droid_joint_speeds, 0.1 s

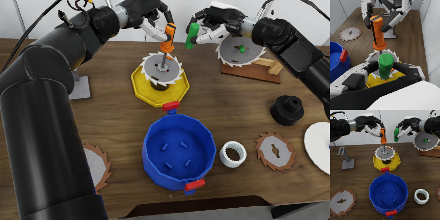R joints -70 -25 56 43 27 13 21, 633 -59 191, -14 84 -53, 99 15 -4, 23, tips -5 121 182, -4 162 178, -14 122 115, -33 124 111, -52 127 109. L joints -79 29 -115 45 -78 -23 -7, 607 13 229, -26 -78 -57, 92 -39 11, 24, tips 9 122 179, 8 164 176, 17 124 114, 36 124 110, 55 128 108. Camera 84 181 724, 50 -20 -84, -16 -98 14

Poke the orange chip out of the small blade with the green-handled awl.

[-0.08, 0.24, 0.02, 0.35, 0.00, -0.19, 0.02, 1.00, 0.000, 0.000, 0.000, 0.000, 0.000, 0.000, 0.000, 0.000, 0.000, 0.000, 0.000, 0.000, 0.000, 0.000, 0.000, 0.00, 0.00, 0.00, 0.00, 0.00, 0.00, 0.00, 1.00, 0.000, 0.000, 0.000, 0.000, 0.000, 0.000, 0.000, 0.000, 0.000, 0.000, 0.000, 0.000, 0.000, 0.000, 0.000]
